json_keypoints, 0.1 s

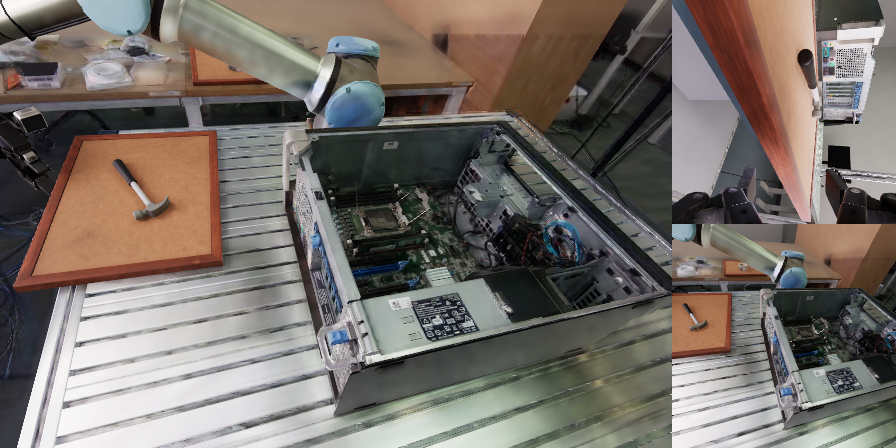R 630 108 19, -63 73 -25, -16 19 97, 60. Camera 301 744 508, -28 -63 -73, -95 29 12
{"arm": {"points": [706.2, 20.4, 49.3, 636.7, 100.5, -19.5, 623.8, 115.9, 57.7]}}

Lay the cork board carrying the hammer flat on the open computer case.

{"arm": {"points": [685.6, 33.2, 14.8, 606.4, 121.8, -28.4, 605.1, 123.6, 51.4]}}
